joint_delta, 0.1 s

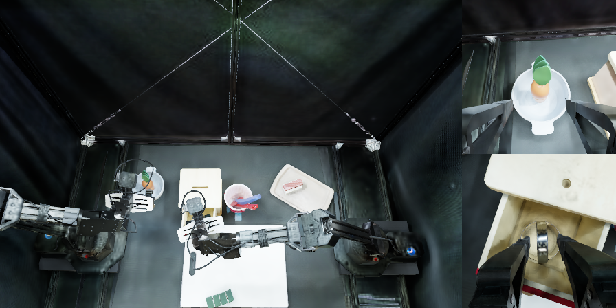R joints 3 43 -30 -37 71 88, 74 111 82, 55 17 -82, 32 -95 1, 30. L joints 2 -33 63 -129 -67 72, 163 318 135, 71 -5 -70, -7 -100 0, 63. Camera -218 20 1235, 43 -2 -90, 1 -100 2

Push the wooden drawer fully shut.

R505489485504526487499 L500500500500500500501
